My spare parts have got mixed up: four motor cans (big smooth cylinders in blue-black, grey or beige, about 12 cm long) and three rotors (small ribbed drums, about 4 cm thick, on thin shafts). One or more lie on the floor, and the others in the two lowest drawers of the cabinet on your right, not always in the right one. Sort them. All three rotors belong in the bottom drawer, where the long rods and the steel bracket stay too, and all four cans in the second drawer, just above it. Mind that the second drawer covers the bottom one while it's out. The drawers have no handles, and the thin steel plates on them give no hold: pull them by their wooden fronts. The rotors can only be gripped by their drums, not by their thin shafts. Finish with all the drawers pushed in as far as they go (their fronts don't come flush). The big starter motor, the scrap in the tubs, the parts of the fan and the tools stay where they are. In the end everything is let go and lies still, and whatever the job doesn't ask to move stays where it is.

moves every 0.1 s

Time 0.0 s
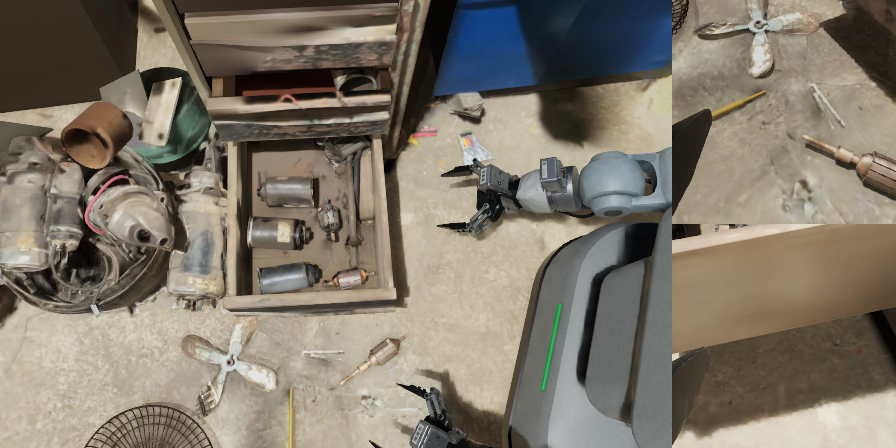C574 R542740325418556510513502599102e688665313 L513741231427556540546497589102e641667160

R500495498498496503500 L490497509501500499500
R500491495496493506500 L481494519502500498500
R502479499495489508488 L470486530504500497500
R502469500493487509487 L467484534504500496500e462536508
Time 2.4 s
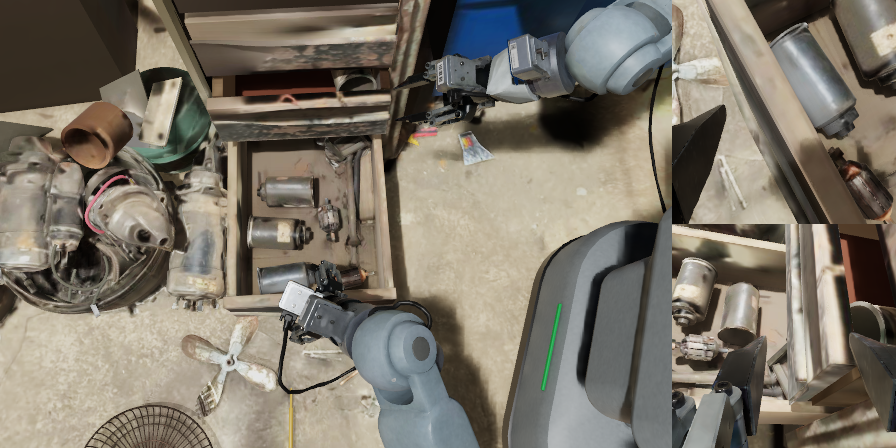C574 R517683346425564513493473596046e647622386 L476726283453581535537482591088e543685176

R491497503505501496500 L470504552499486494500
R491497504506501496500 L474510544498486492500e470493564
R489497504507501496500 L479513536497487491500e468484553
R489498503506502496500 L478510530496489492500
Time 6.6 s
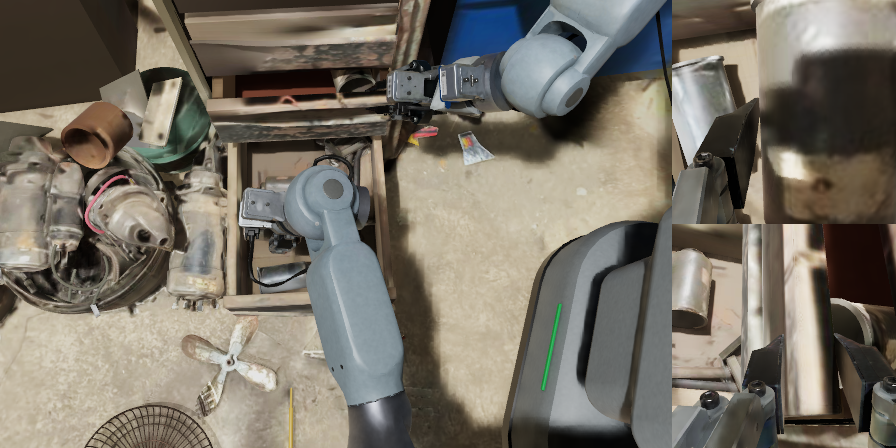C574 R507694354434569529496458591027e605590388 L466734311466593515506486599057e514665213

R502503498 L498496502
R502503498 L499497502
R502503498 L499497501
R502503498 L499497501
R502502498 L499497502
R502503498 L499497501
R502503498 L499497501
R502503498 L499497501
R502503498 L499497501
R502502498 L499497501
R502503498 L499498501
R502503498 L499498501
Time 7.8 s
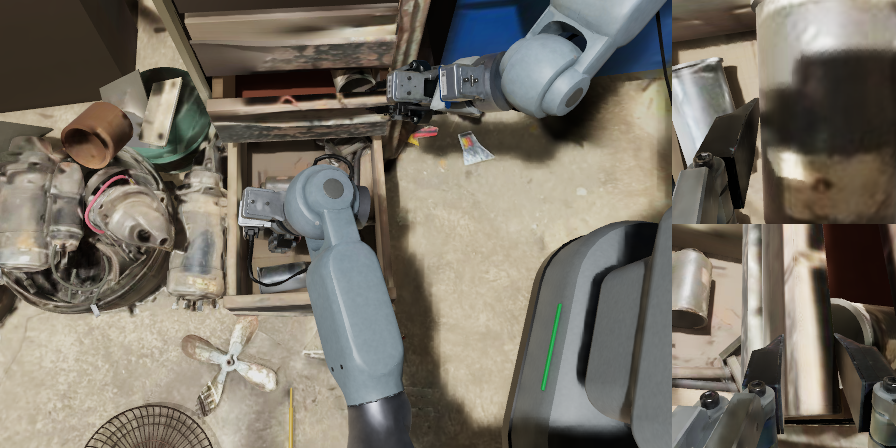C574 R507694354434569529496458591027e605590388 L466734311466593516506486599057e514665213

R502503498
R502503498
R502503498
R502503498
R503502491 L499488494499502501490
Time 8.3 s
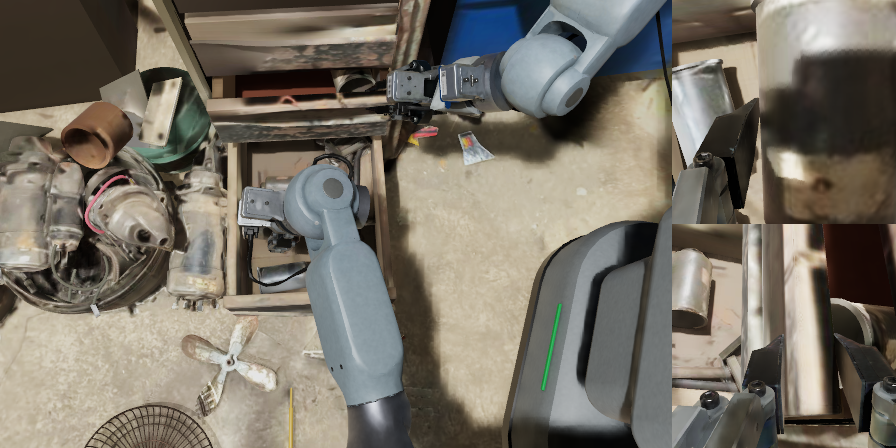C574 R507694354434569529496458591027e603589388 L466733310466593516507486599057e513664212

R503502485498500498490 L498475487498503502490
R504503468497500495490 L496457482498504503490
R505503456496500494490 L497447482498504503490e480468478
R505503447495499493490 L498438485500504504490e479462478
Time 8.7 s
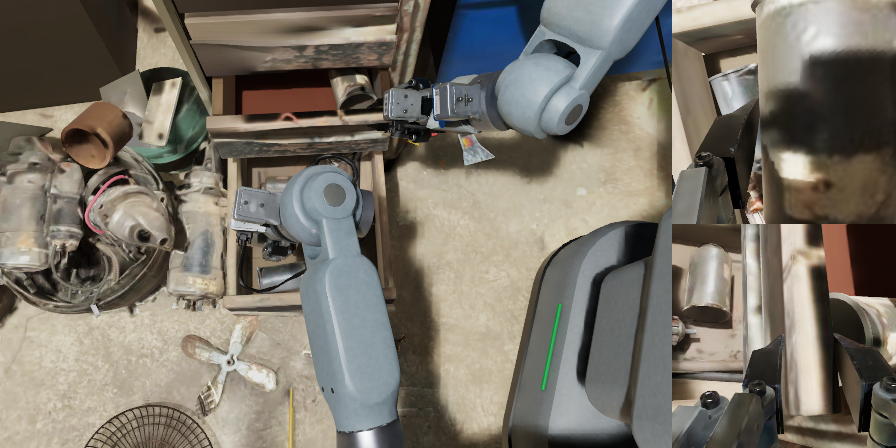C574 R508694344439574529497461592026e593587385 L465717303465592514511489599057e508656205

R505503445494499493490 L497433487501503505490
R505503448495500493490 L503434494503501504490
R505503450495500494504 L504432499505499504490e480439484
R504503450496500494500 L502440501503500505490e484438492
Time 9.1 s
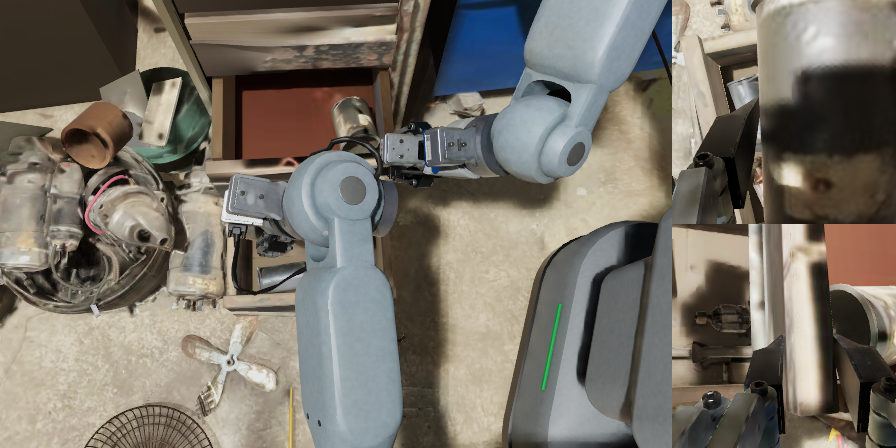C574 R509694327445579525496467594026e578585378 L467694301462591518511485598057e502639199

R505503451496501493500 L500449503500501505490
R504503451495500493500 L501473516499504502490
R504503452495500494500 L499489530499507499490e496473523
R503502465497500497500 L500507540502510494490e498483524
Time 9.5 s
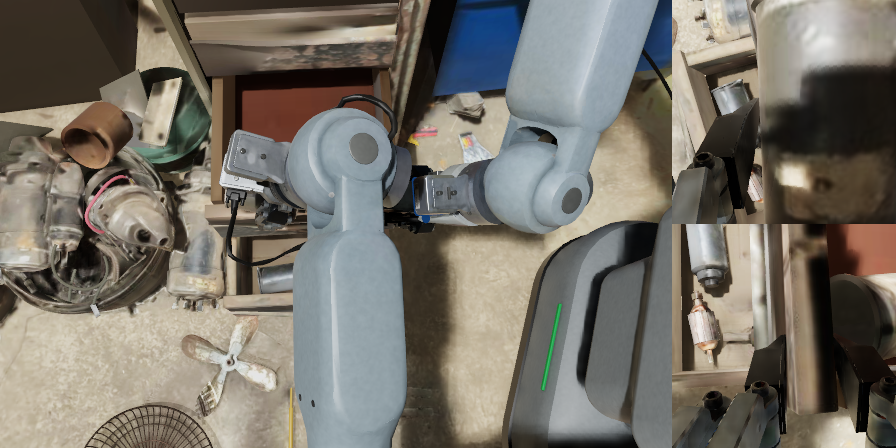C574 R510694307453585521495473596025e563584368 L469681310463590523520484597057e499625204

R502502475e480496480 L494511543505511494490
R502502489e489494487 L495525534504508494490
R501502497 L499534526503505495490
R501502501 L501547517501502497490
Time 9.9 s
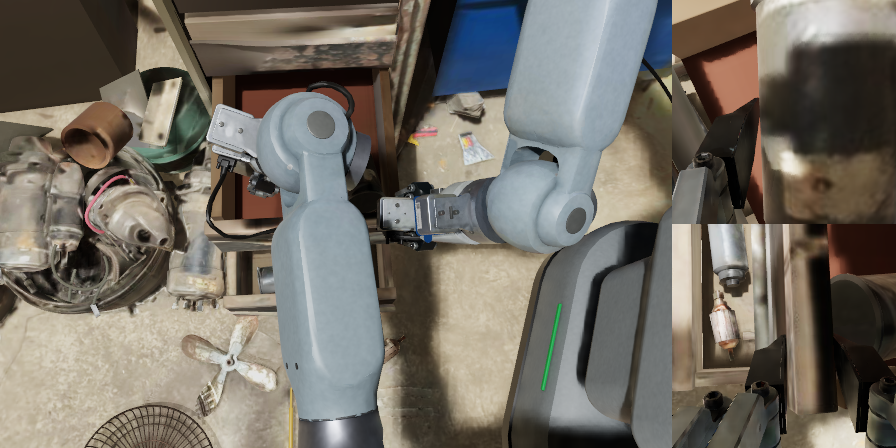C574 R510695303453586520495474596025e559583363 L467688323472590532529476593057e499626211

R501502501 L503556512
R501502501 L505553509
R501502501 L505545507
R501502501 L502532505
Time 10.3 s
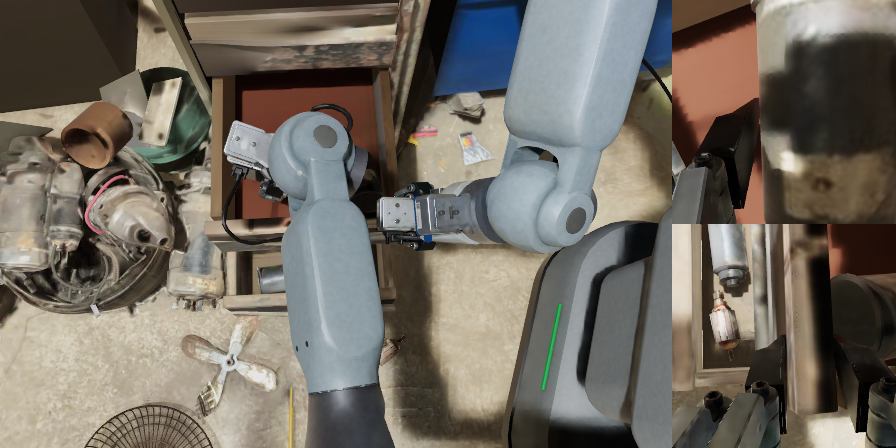C574 R510695303453586520495474596025e559583363 L469708328472591532529476593057e501635215

R501502501e498495496 L502526503
R501502501e498495496 L501518502
R501502501 L502515502
R501502501 L501509501500500500519
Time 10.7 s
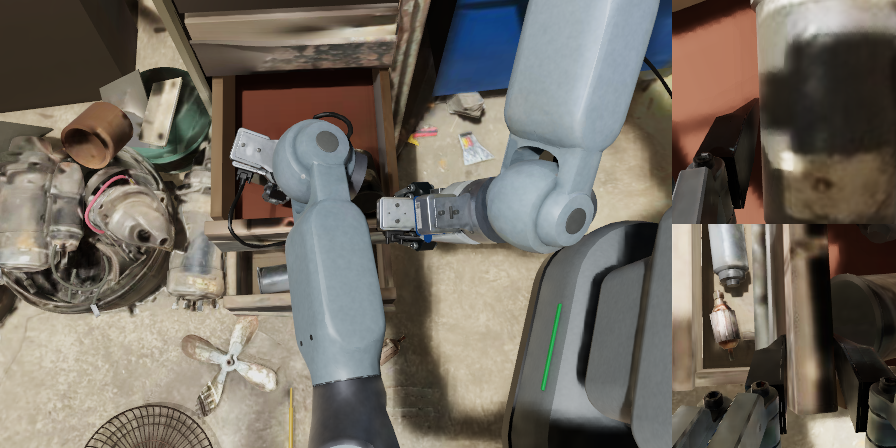C574 R510695303453586520495474596025e559582362 L469714329473591532529476593057e502638217

R501502501 L501504500500500500519
R501502501 L500502499499500500517
R501502501 L500502498499500500505
R501502501 L501502499
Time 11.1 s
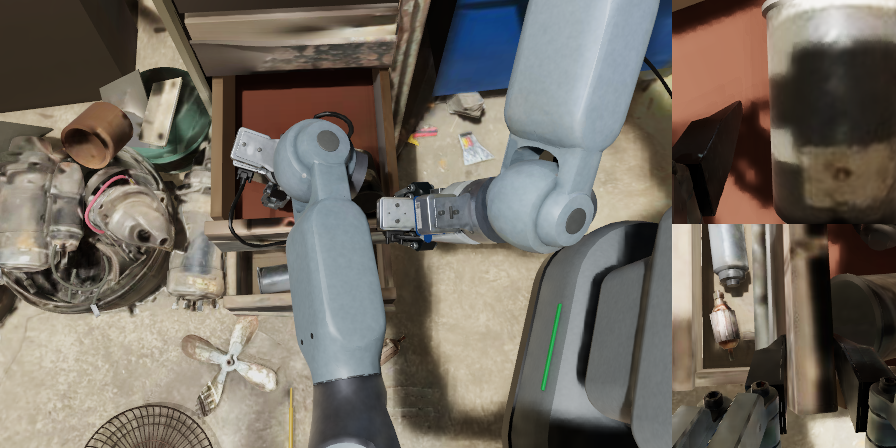C574 R510695303453586520495474596025e559582362 L469714329472591532529476593074e502638217

R501502501 L501503499
R501502501 L501503499
R501502501 L501503499
R501502501 L501503499
R501502501 L501503499
R501502501 L501503499
R501502501 L500502499
R501502501
R501502501
R501502501
R501502501
R501502501 L500486497
R501502501 L499472494
